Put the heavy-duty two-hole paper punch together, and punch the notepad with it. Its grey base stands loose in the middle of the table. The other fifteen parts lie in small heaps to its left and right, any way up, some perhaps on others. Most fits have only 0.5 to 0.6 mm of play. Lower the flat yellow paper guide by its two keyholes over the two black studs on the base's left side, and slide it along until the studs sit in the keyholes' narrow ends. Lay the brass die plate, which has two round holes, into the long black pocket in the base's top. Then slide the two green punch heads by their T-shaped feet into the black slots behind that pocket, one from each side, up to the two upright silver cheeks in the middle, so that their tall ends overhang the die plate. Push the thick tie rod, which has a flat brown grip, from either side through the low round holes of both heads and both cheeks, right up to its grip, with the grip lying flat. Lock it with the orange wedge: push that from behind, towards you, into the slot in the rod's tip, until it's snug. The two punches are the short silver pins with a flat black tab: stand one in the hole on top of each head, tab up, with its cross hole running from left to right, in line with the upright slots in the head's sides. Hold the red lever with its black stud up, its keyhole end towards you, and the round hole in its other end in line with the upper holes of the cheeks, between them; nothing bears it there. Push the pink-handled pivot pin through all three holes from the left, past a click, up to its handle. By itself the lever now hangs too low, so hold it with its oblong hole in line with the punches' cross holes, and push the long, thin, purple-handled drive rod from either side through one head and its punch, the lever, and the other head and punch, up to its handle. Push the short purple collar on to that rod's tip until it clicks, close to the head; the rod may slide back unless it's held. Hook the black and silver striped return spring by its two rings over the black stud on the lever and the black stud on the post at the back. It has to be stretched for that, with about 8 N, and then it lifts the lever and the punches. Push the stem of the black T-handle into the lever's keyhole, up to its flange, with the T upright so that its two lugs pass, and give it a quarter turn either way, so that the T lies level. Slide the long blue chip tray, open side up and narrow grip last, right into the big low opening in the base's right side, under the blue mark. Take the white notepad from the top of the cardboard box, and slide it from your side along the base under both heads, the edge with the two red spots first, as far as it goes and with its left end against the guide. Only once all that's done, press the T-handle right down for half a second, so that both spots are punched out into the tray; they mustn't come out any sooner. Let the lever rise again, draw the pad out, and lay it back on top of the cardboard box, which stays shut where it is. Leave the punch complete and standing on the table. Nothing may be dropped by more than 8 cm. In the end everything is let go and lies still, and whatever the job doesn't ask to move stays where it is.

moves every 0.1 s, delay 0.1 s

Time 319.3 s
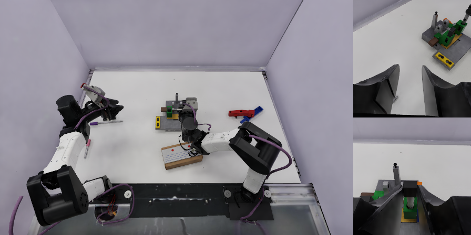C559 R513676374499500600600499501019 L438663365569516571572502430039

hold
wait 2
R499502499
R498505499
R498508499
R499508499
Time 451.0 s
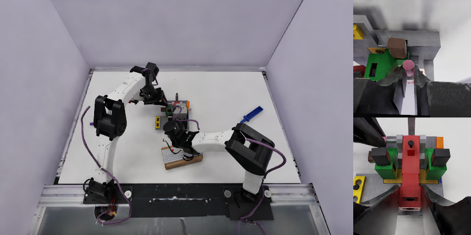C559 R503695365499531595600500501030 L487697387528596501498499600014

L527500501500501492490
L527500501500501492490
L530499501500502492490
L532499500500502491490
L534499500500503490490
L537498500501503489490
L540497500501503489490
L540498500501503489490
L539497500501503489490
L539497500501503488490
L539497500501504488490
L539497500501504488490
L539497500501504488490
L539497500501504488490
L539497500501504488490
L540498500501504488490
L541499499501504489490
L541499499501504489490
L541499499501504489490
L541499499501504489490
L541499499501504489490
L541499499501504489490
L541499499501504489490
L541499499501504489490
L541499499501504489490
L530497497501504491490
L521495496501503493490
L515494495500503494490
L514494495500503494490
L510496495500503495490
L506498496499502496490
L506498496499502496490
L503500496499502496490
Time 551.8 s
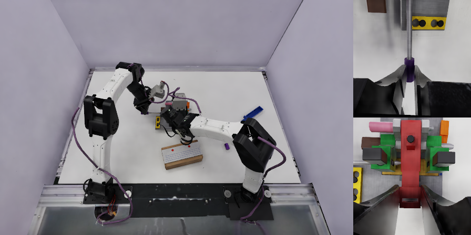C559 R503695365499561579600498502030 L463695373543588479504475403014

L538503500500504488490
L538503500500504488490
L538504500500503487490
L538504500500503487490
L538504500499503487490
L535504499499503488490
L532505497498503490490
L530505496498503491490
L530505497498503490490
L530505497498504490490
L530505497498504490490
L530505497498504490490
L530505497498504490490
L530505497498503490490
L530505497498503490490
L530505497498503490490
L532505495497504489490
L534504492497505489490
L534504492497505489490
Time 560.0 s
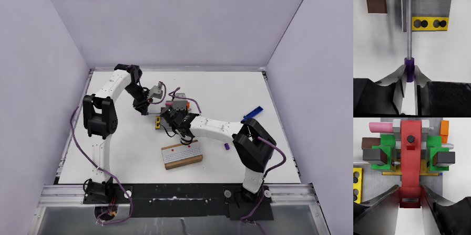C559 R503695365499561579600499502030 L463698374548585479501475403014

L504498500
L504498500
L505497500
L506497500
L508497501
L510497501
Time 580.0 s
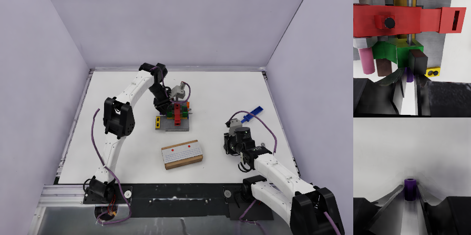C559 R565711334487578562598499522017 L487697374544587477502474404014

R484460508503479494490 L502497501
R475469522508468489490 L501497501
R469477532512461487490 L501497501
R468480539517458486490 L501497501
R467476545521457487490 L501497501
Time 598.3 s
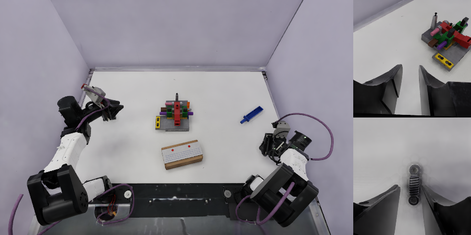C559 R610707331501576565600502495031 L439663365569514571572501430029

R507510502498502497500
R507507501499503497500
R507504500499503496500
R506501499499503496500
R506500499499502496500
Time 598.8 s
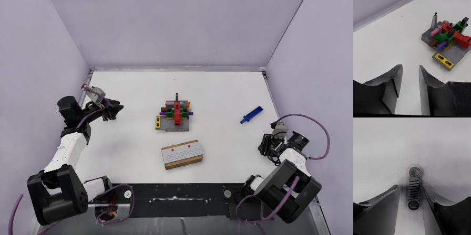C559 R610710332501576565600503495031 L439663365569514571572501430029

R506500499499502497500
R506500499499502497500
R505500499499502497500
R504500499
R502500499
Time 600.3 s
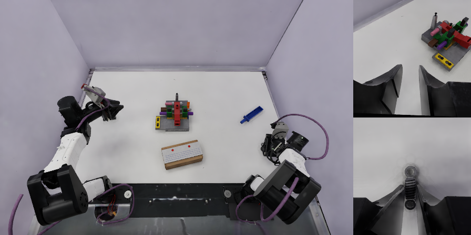C559 R612710331505577564600499493015 L439663365569514571572501430029

R500500500500500500485
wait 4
R500482500
R500465500
R503458507498502500490
R508457515496505499490
R498466532492505499490
R488473545490506500490
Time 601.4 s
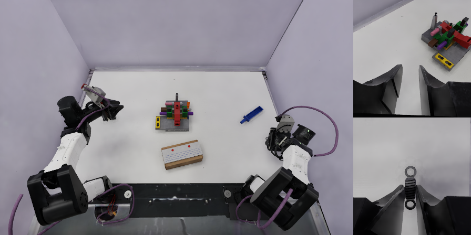C559 R613698336508576565600496492015 L439663365569514571572501430029

R477474558491505498490
R474472563494506496490
R468472561498507495490
R464473559500507495490
R457475555502508495490
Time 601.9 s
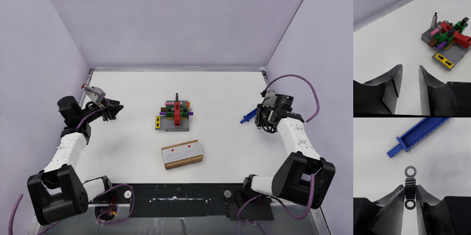C559 R599688359507579560600493498015 L439663365569514571572501430029

R453476553503508496490
R447478548505508496490
R444479544506507497490
R440480538507507497490
R438479535508507498490
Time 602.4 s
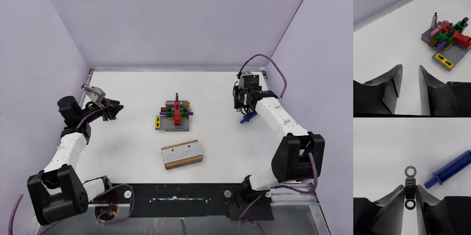C559 R574681379507576564600491500015 L439663365569514571572501430029

R435480529509507499490
R433481525509507499490
R432483519510507500490
R431483515510507501490
R431485508510506502490
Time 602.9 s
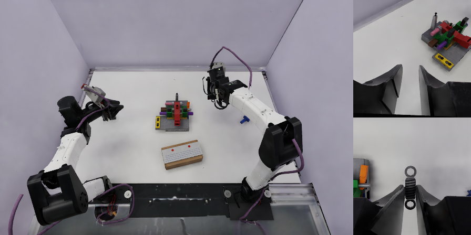C559 R543675388505570572600492501015 L439663365569514571572501430029

R430484505511506502490
R432485500511506503490
R434485496511505503490
R443488497510504505490
R450490501510503506490
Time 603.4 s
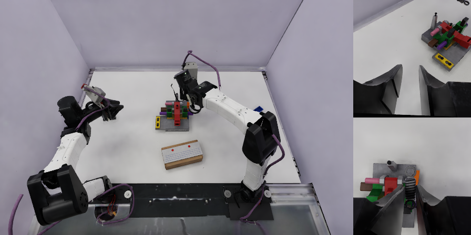C559 R511672386499562579600498504015 L439663365569514571572501430029

R471505505508504504490
R485518508506504502490
R501524510504505499490
R510529508502505497490
R509521508502505497490
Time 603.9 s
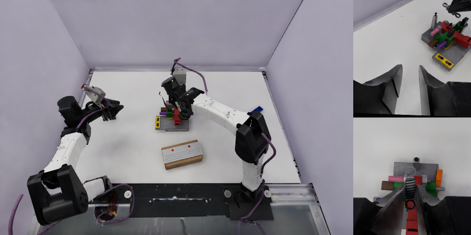C559 R501676384495559581600502505015 L439663365569514571572501430029

R508511509503505498490
R504503509504504499490
R504501509504504499490
R505502508503504498490
R506502507503504498490
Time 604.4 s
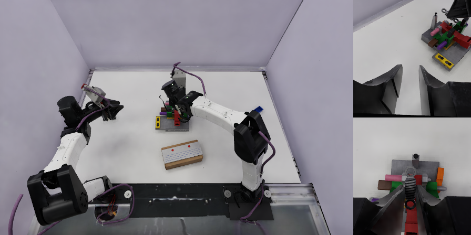C559 R501680384496559581600501505015 L439663365569514571572501430029

R505502506502504498490
R504502505501503498490
R503502503
R502500502
R501497501
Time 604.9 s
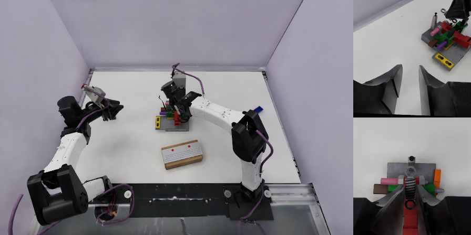C559 R502681385500558582600499501015 L439663365569514571572501430029

R500495501
R500496501
R499496500
R499496500
R499496500
R499496500
R499497500
hold
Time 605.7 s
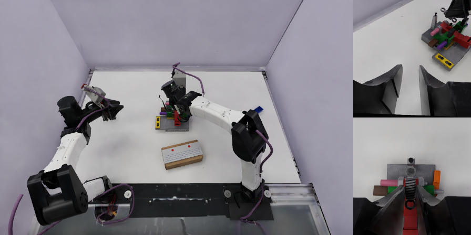C559 R502681386500557582600499501015 L439663365569514571572501430029

hold
hold
hold
hold
hold
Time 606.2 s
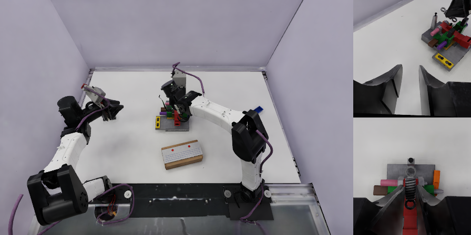C559 R502680386500557582600499501015 L439663365569514571572501430029

hold
R499502500
R499505501
R499508501
R499508501
R499509501
R499509501
R499509501
R499510501
R499510501
R499511500
R500511499
R499509500
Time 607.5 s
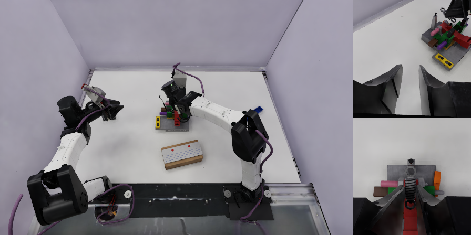C559 R502681386500557582600499500015 L439663365569514571572501430029

R499506500
R499503500
hold
hold
hold
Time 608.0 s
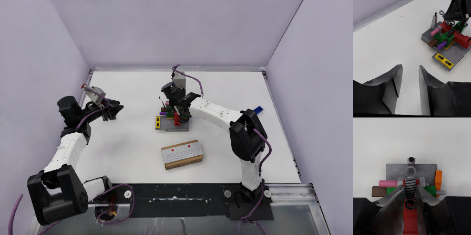C559 R502684386500558582600499501015 L439663365569514571572501430029

hold
R501500500
R501501500
hold
R501501500
hold
R500501500
hold
R500500500
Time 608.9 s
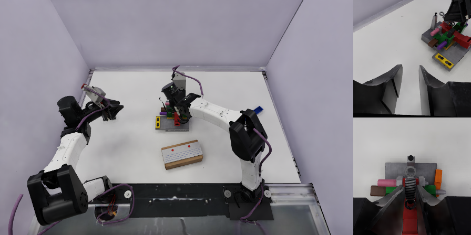C559 R502684386500558582600499501015 L439663365569514571572501430029

R500500500
R500501500
hold
R500501500
R500502500
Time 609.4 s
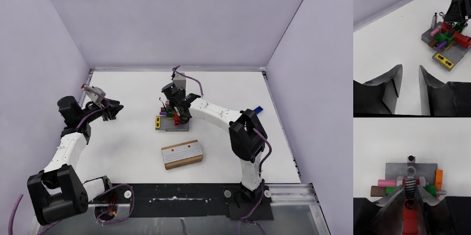C559 R502685386500558582600499501015 L439663365569514571572501430029

R500503499
R501503499
R501504500
R501504501
R501504501
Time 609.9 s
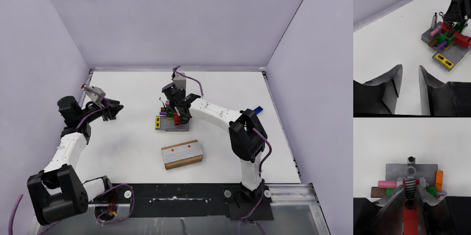C559 R502685387500557582600500501015 L439663365569514571572501430029

R500504502
R500505503
R500506503
R499505503
R499502502
hold
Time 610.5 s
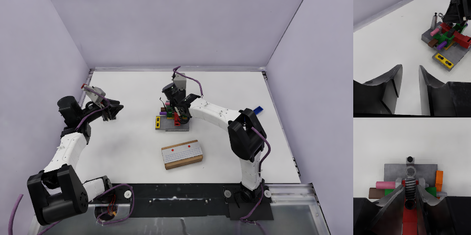C559 R503686387500558582600500500015 L439663365569514571572501430029

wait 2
R502494506504503500490
R504488512507505501490
R502492513504505502490
R501498512501504502490
R500497513499504501490
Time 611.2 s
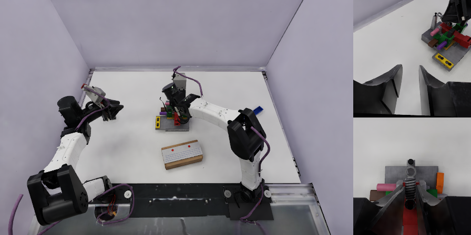C559 R502686388500557582600500500015 L439663365569514571572501430029

R500494515499504501490
R500493518499504502490
R501491520500504504490
R500483524503504506490
R499476528506504509490
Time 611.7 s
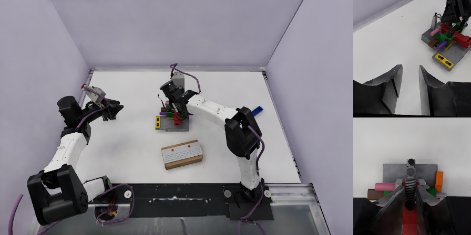C559 R502687389502562578600496501015 L439663365569514571572501430029

R499476527508505509490
R499476526509505509490
R499476526510506508490
R499476526510506508490
R499476526510506508490
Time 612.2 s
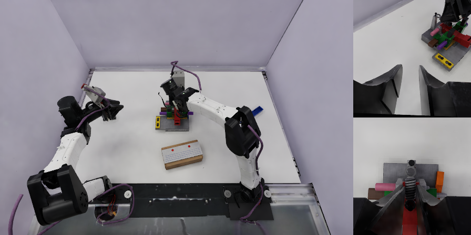C559 R502687389501565576600497502015 L439663365569514571572501430029

R499476525511506508490
R499476525511506508490
R499476526511506508490
R496471521515505507490
R492467516519504507490
R495464518522506508490
R499459519524508509490
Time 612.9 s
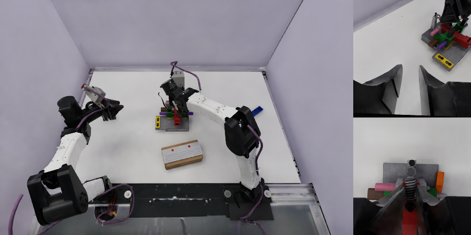C559 R502688389501564577600496502015 L439663365569514571572501430029

R500458523524509511490
R500458526523510513490
R500459525521510512490
R499459524519509512490
R499459524518509512490
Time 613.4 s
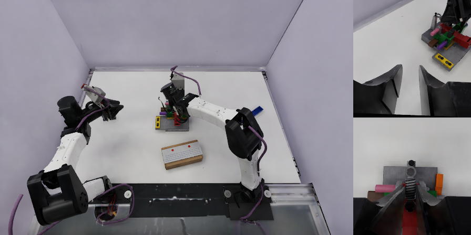C559 R502687389502557582600496501015 L439663365569514571572501430029

R499459524517508512490
R499459524517508512490
R499460524517508512490
R499459524517508512490
R499459524517508512490
R501459524519509512490
R503458524520510512490
R502455523521510513490
R500452522522510513490
R501447523523510513490
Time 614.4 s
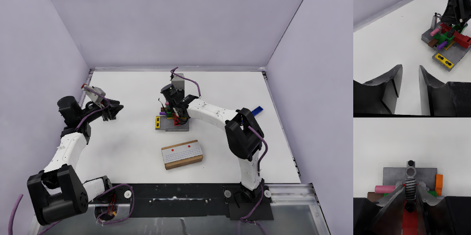C559 R502687389502555584600496500015 L439663365569514571572501430029

R501443525523511514490
R502439526523511515490
R502435526524511516490
R502436526523510516490
R502437526523510516490
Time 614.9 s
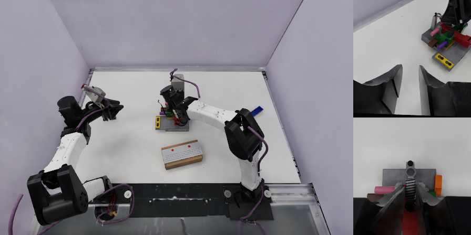C559 R502687389504552585600495498015 L439663365569514571572501430029

R502437526522510517490
R502437526522510516490
R502437526522510516490
R502437526522510517490
R502437526522510516490
R502437526522510516490
R503444527520509514490
R503450528517509513490
R503451528517509513490
R504446531518509513490
R505440533519510514490
R505434536520510515490
R505434536520510515490
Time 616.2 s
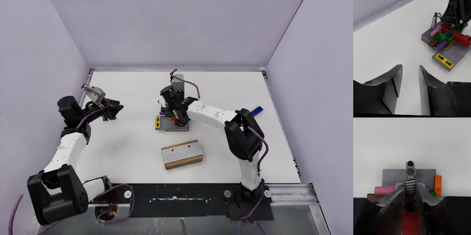C559 R502686389504551586600495498015 L439663365569514571572501430029

R505436535520510515490
R504439531519510514490
R504441530519510514490
R504441530519509514490
R504441530519509514490
R504441530519509514490
R504441530519509514490
R504441530519510514490
R504441530519510514490
R504441530519509514490
R503461528511507511490
R501481526503505508490
R502480527501504508490
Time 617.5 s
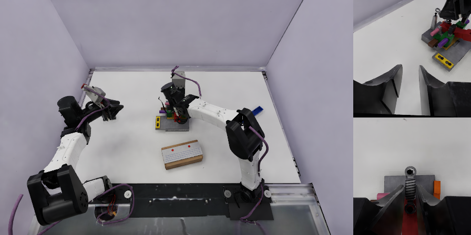C559 R503683391504550587600497497015 L439663365569514571572501430029

R502478526500504509490
R503466528505506511490
R505453532509509513490
R505452533512510513490
R505452532514510512490
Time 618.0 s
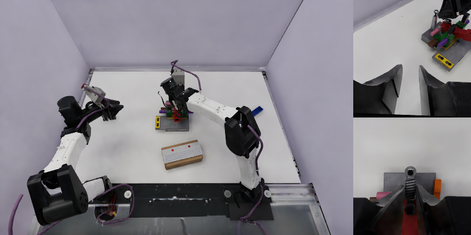C559 R502684392503559581600496499015 L439663365569514571572501430029

R505451531516509512490
R505451532517509512490
R505450532518509512490
R505450532518509512490
R505450532518509512490
R505450532518509512490
R505472528508507509490
R504494523498505506490
